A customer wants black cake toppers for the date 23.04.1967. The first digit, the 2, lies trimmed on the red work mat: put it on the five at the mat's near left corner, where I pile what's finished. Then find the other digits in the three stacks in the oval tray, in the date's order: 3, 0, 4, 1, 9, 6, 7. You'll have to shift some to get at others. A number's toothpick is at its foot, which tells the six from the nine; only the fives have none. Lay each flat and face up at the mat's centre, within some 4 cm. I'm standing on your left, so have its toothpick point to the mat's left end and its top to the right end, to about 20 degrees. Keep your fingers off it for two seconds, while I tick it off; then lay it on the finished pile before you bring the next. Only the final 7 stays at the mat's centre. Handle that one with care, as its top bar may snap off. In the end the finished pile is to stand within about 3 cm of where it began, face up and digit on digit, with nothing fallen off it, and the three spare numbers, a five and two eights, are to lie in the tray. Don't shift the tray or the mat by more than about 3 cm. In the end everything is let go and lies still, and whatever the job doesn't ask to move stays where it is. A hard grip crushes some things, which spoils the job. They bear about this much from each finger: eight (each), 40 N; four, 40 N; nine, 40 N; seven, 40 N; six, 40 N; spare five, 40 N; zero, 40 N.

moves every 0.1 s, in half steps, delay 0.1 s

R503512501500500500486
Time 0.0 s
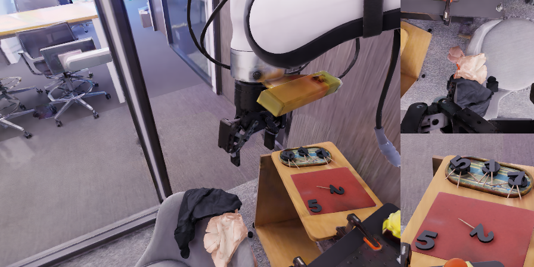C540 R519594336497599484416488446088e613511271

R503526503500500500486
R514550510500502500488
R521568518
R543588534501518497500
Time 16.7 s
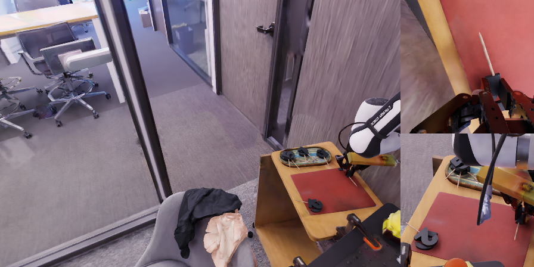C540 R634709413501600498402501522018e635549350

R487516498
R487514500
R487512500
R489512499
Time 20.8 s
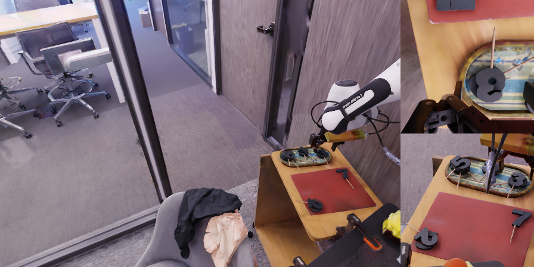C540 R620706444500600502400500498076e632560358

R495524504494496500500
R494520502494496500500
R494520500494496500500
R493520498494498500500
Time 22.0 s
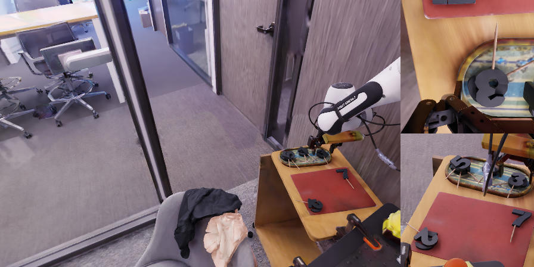C540 R620709445500600499400500497076e630564360

R499498496
R499498496
R499498496
R499498496
R499498496
R499498496
R499498496
R499498496
R499498496
R499498496
R499498496
R499496498
R500496500
R500496500
R500496500502500499460
R500496500502500499460
R500496500502500499460
R500496500502500499460
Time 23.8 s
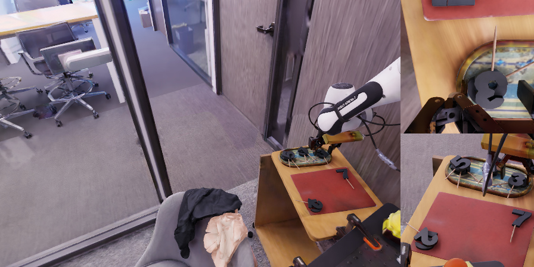C540 R620709445500600499400500497054e630564360

R501498502502500499460
R501500502500500500460
R500490500501500502461
R500480500501500502461
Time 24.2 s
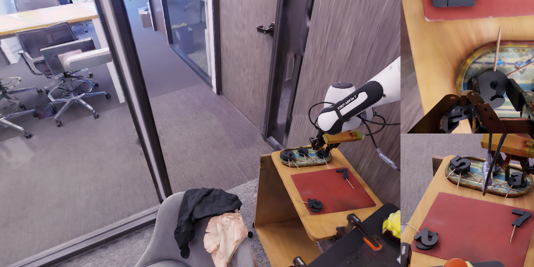C540 R620709445500600499400500497039e630563360

R497466478501512502461
R494458458501524502490
R488460428500556500490
R486464405500580500490
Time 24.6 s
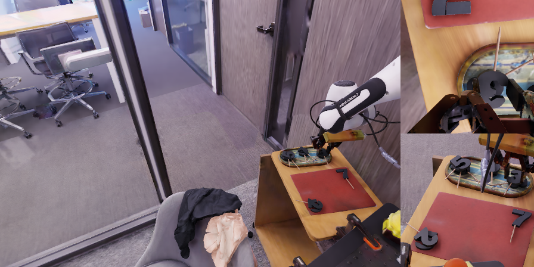C540 R619704441499600499400499508039e629558358

R487474395499598498490
R486478391499604498490
R484484393501608497490
R483486396501610497490
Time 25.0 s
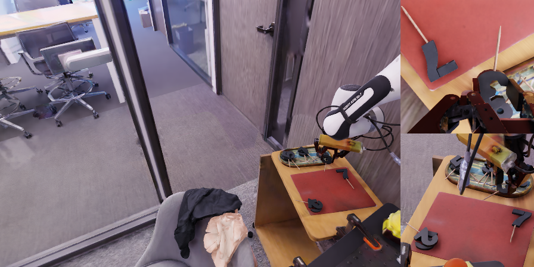C540 R617703424498600499421499562039e623547354

R483494396501610496490
R483498396499610496490
R482508398501602497490
R481516401501594497490
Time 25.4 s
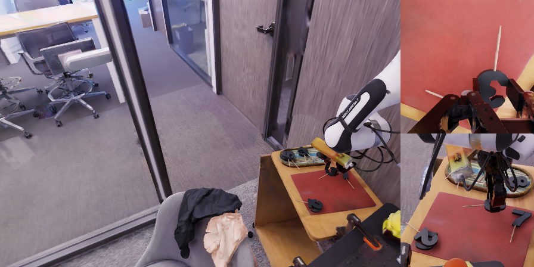C540 R615704410499600499460500592039e617542352

R484526423501564497490
R487534445501536497490
R492532477502516499490
R495534498502508499490
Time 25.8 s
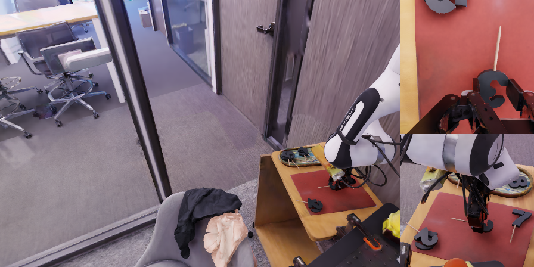C540 R614707397500600499486501599039e613541352

R497530510
R496526514
R495522516
R494520519
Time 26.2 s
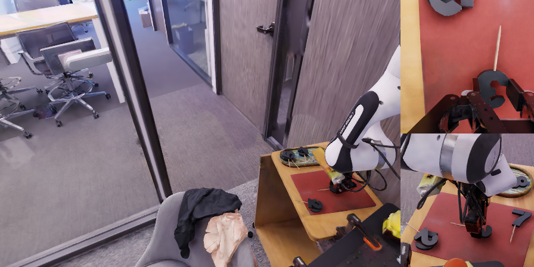C540 R614708397499600500487500599039e612542353

R494518519
R495516516
R499510511
R502506506
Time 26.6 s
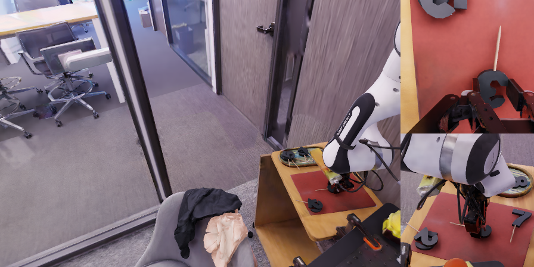C540 R613711399500600500487500599039e612544354

hold
hold
hold
R502500499500500500539
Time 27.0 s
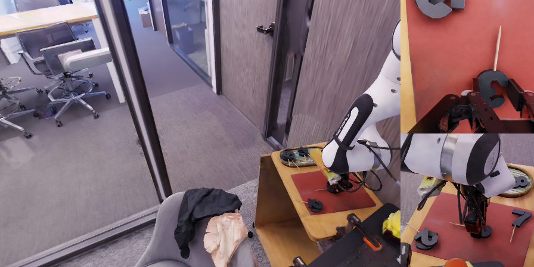C540 R613711399500600500487500599039e612545354

R502500499500500500539
R502502499500500500539
R497502499500500500532
R497500499500500500522
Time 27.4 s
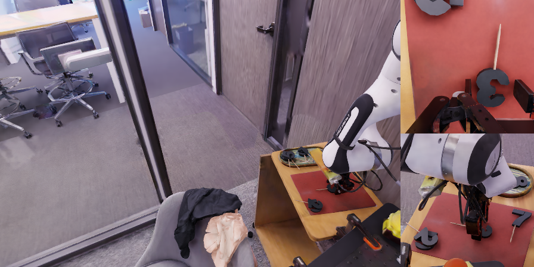C540 R614711399500600500488500599070e612545354

R497500497500500500513
R497500497
R497500497
R497500497
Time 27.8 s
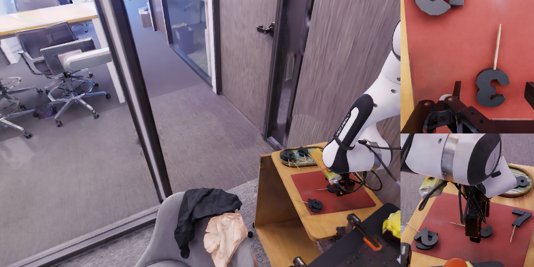C540 R613711399500600500488500599078e612545355

hold
hold
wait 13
R500498500500500500460
R500498500500500500460
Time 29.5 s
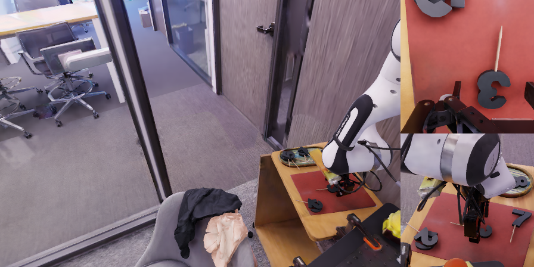C540 R613711399500600500488500599077e611545355

R500498500500500500460
R500498500500500500460
R500498500500500500460
R500498500500500500460
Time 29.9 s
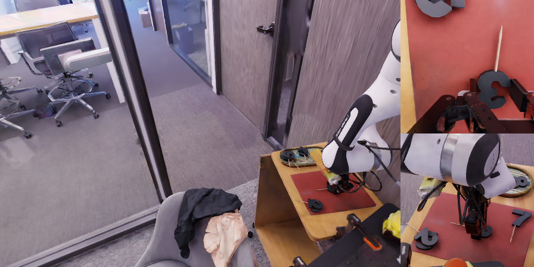C540 R613711399500600500488500599039e611545355

R500498500500500500461
R500498500500500500461
R500484500500500500461
R498472501
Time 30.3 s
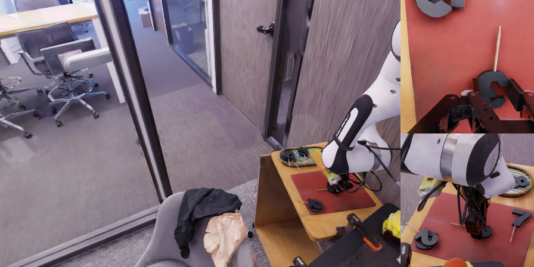C540 R613711399500600500488500599039e611544354

R483450489
R468430475
R433428447
R404432425
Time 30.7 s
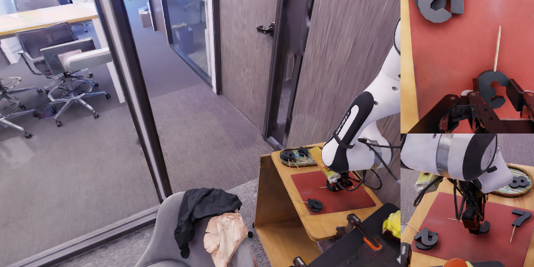C540 R608705396500600501488499599039e607539350

R386456408
R379480402
R407508422
R438526443
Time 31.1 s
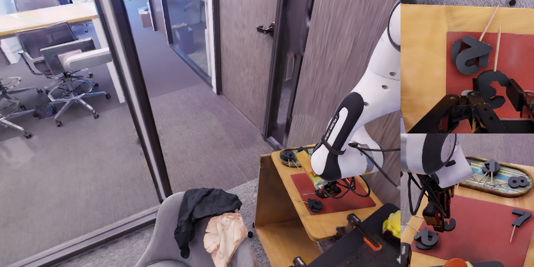C540 R591702384500600500487500599039e599535347

R476534472
R498540494
R508534504
R507526508
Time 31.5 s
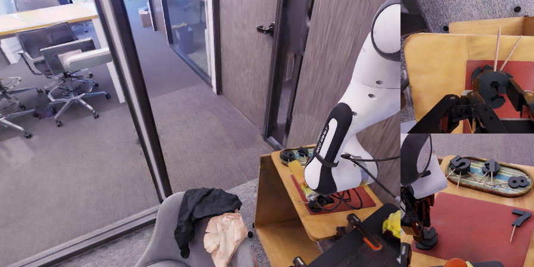C540 R588705379500600500488500599039e593536347

R502518512
R499514515
R497512516
R498512513
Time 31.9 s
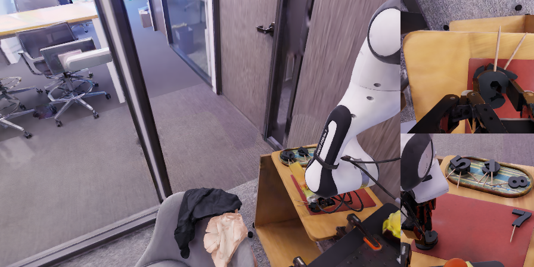C540 R588706380500600500488500599039e593538348

R498510507
R499506503
hold
hold
